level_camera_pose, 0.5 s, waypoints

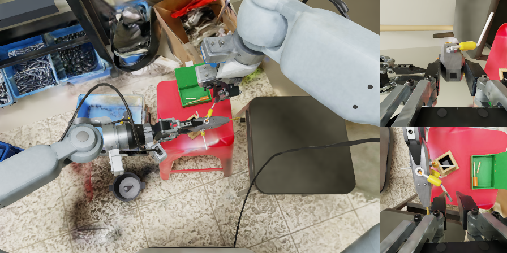R 58 677 298, -21 98 -6, -23 1 97, 16. L 11 718 237, 95 21 22, -21 98 -5, 29. Camera 1285, -1 95 31, 100 1 0
R514669324479598494477501597016 L503680309595521522479598495029

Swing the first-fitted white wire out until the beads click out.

L503680309595521522479598495000
